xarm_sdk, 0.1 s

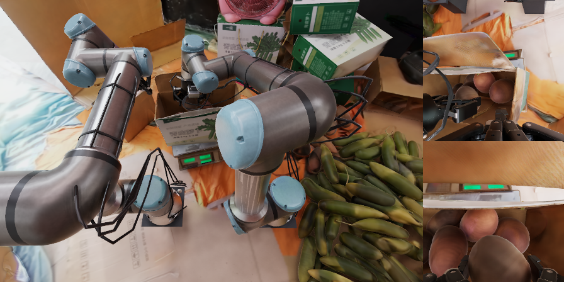R 422 131 329, -3 15 -99, -18 97 16, 75. L 378 268 465, 6 -37 -93, -17 91 -38, 0. Camera -198 5 1128, 47 3 -88, 1 -100 -2
right.set_servo_cartesian([421.7, 130.6, 328.8, 171.0, 0.0, -169.7])
right.set_gripper_position(726)
left.set_servo_cartesian([378.4, 267.7, 464.9, -157.7, -0.3, -169.6])
left.set_gripper_position(2)

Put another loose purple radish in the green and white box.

right.set_servo_cartesian([422.4, 129.8, 324.0, 170.9, 0.0, -169.7])
right.set_gripper_position(342)
left.set_servo_cartesian([378.4, 267.6, 464.8, -157.7, -0.3, -169.6])
